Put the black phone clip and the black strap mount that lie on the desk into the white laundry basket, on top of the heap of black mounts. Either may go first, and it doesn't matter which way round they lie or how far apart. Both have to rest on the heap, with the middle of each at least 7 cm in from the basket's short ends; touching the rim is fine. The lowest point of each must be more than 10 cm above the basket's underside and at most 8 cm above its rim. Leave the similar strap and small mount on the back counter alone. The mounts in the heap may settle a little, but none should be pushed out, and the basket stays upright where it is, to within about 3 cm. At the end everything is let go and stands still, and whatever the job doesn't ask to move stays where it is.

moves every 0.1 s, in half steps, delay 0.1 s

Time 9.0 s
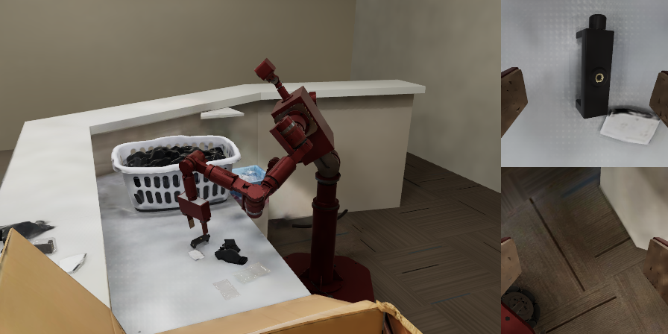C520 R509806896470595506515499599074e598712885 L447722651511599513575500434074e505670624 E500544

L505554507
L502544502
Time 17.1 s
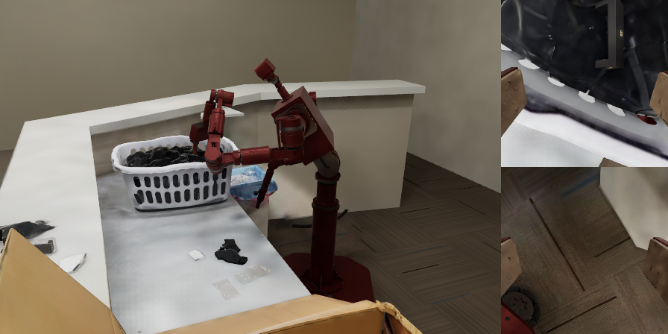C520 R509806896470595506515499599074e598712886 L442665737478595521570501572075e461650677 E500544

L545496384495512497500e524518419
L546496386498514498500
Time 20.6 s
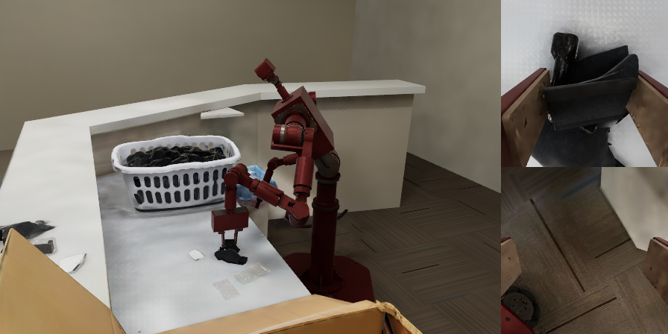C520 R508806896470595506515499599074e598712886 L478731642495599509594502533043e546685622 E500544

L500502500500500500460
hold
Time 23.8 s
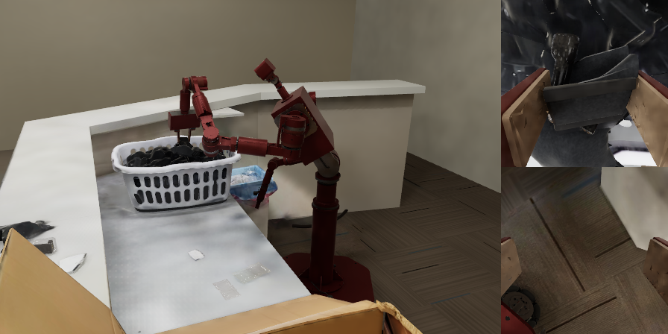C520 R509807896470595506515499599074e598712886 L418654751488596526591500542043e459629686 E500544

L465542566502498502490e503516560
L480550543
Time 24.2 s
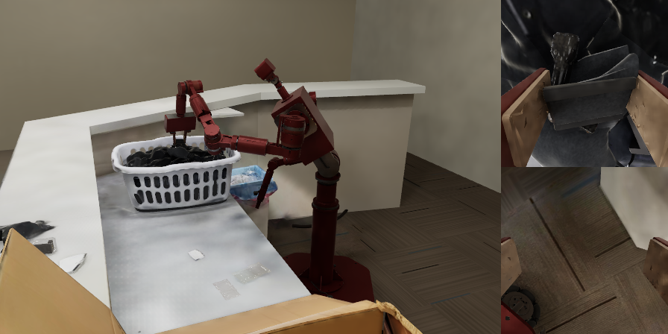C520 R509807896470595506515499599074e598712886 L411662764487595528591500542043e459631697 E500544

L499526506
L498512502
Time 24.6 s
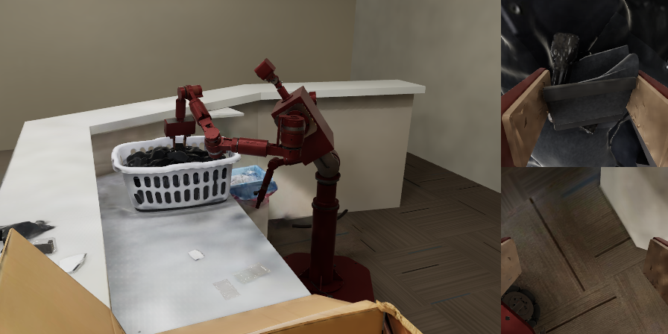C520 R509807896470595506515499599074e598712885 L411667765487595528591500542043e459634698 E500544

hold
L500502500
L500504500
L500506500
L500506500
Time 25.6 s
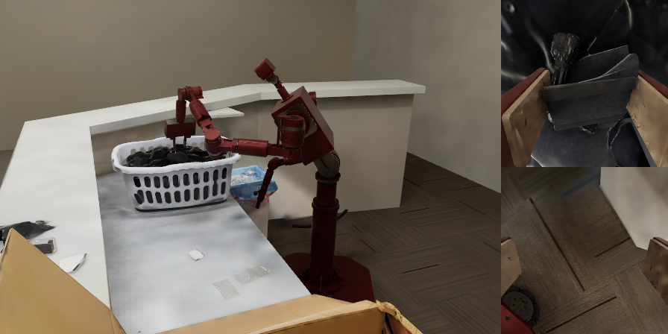C520 R509807896470595506515499599074e598712885 L411668765487595528591500542043e459635698 E500544

L500506500
L500504500
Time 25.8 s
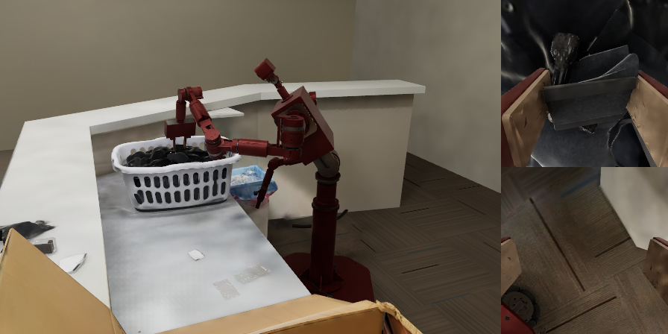C520 R509807896470595506515499599074e598712885 L411669765487595528591501542043e459636698 E500544

hold
L500504500
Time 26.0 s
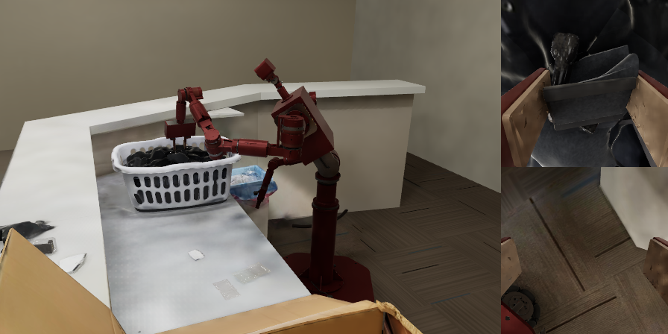C520 R509807896470595506515499599074e598712885 L411669765487595528591501542043e459636697 E500544

L500506500
L500500500
L500500500
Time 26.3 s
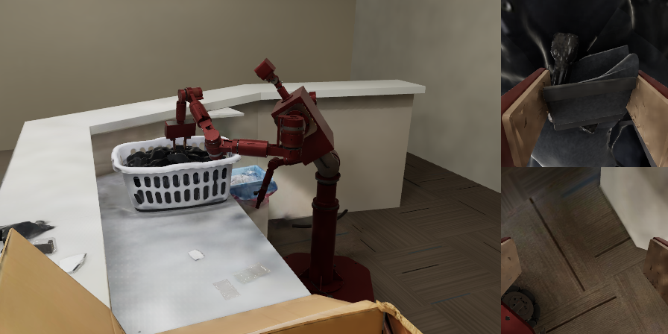C520 R509807896470595506515499599074e598712886 L411669765486595528591501542043e459636697 E500544

hold
hold
L500502500500500500520
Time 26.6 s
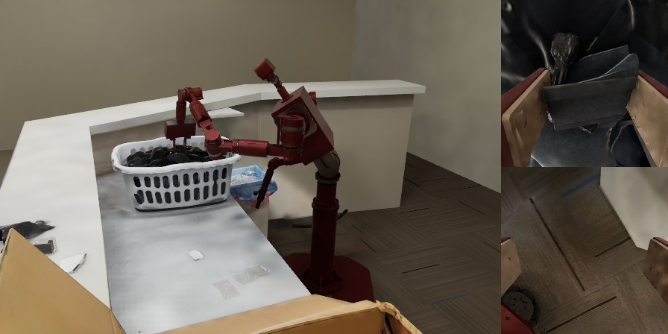C520 R509807896470595506515499599074e598712886 L411669765487595528591501542043e459636697 E500544

L500500500500500500520
L500500500500500500513
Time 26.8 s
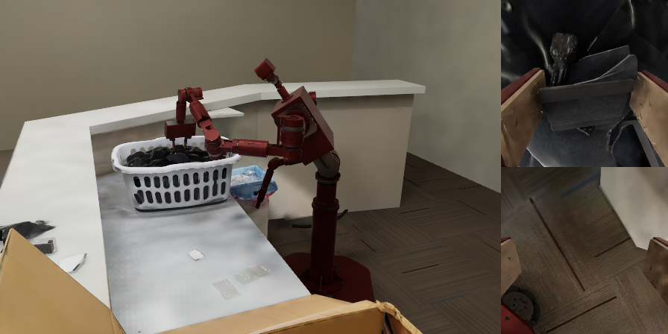C520 R509807896470595506515499599074e598712886 L411669765487595528591501542056e459636697 E500544

hold
hold
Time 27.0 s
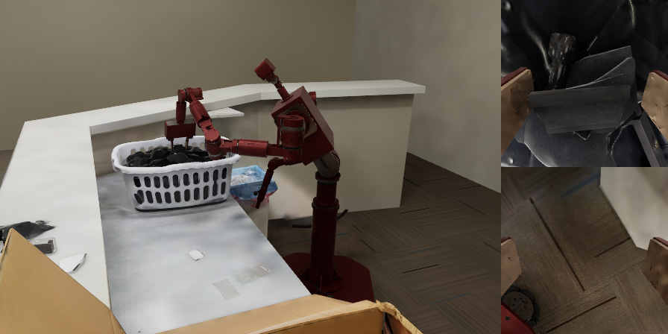C520 R509807896470595506515499599074e598712886 L411669765487595528591501542064e459636697 E500544

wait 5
L502468500
L502436498
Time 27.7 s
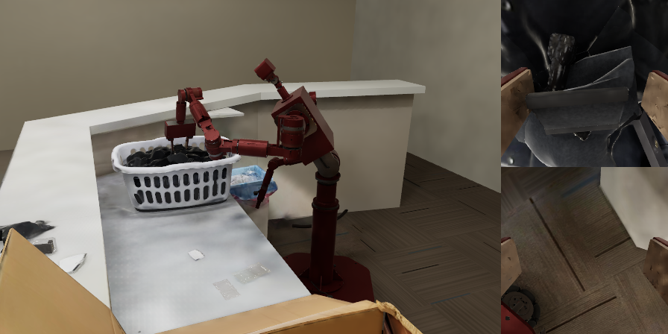C520 R509807896470595506515499599074e598712885 L411669765487595528591501542064e459635698 E500544

L511412494500500500511
L519400489500500500511
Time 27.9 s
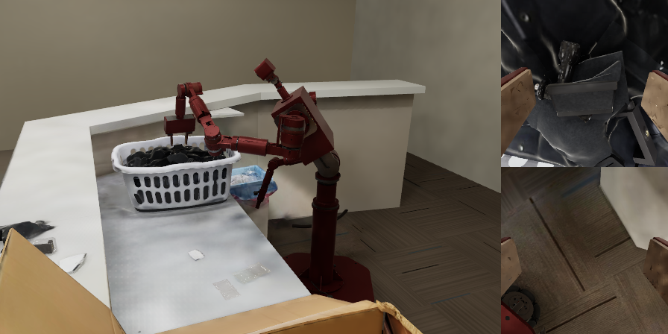C520 R509807896470595506515499599074e598712885 L411661765486595528591501542068e459630698 E500544

L519420489
L515446492
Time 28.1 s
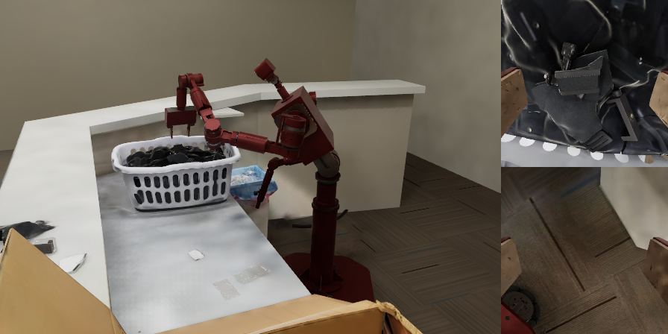C520 R509807896470595506515499599074e598712885 L413651764486595528591501542074e459624699 E500544

L509474495
L502490498
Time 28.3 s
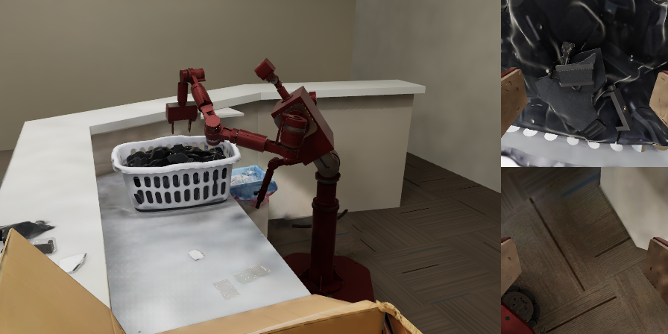C520 R509807896470595506515499599074e598712885 L415646763486595528591501542074e460621699 E500544

hold
hold
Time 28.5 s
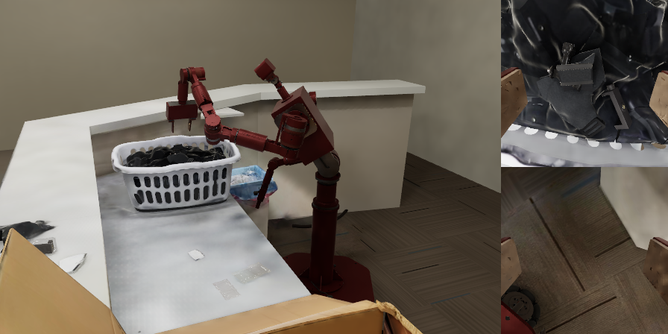C520 R509807896470595506515499599074e598712885 L415646763486595528591501542074e460620699 E500544

hold
hold
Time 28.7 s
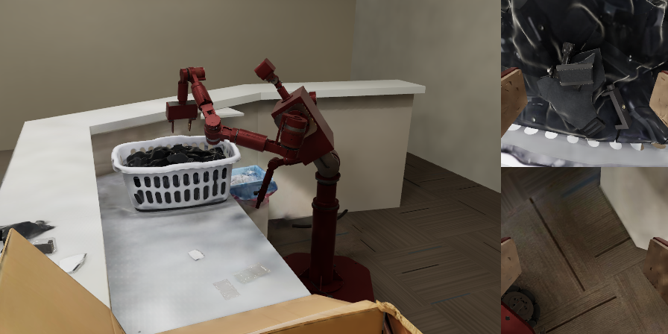C520 R509807896470595506515499599074e598712885 L415646763486595528591501542074e460620699 E500544

hold
hold
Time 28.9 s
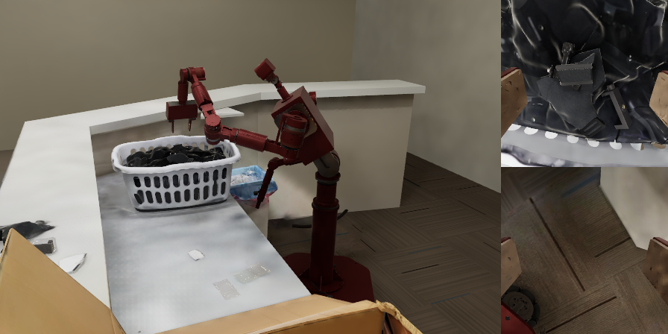C520 R509807896470595506515499599074e598712885 L415646763486595528591501542074e460620699 E500544

hold
hold
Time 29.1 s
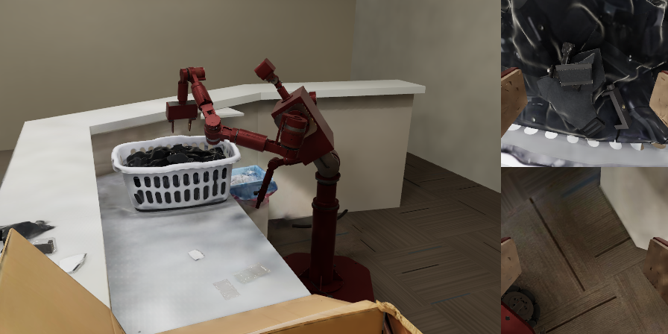C520 R509807896470595506515499599074e598712885 L415646763486595528591501542074e460620699 E500544

hold
hold
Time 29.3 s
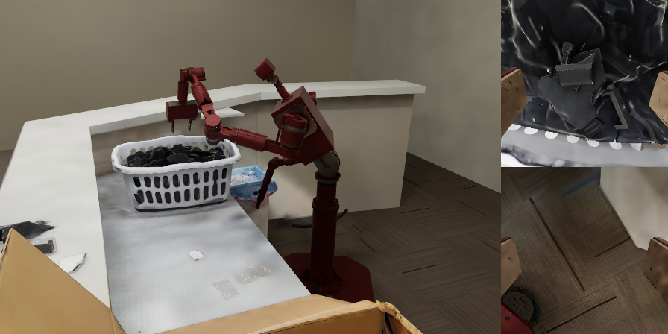C520 R509807896470595506515499599074e598712885 L415646763486595528591501542074e460620699 E500544

hold
hold
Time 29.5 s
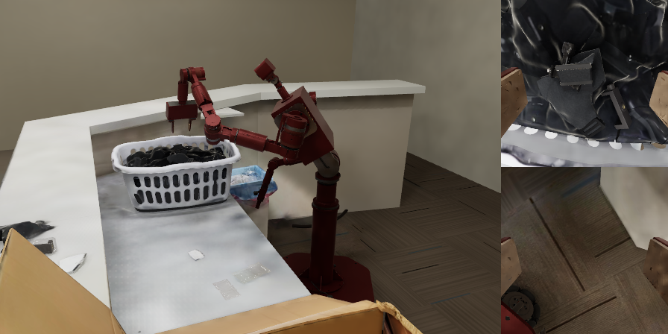C520 R509807896470595506515499599074e598712885 L415646763486595528591501542074e460620699 E500544

done
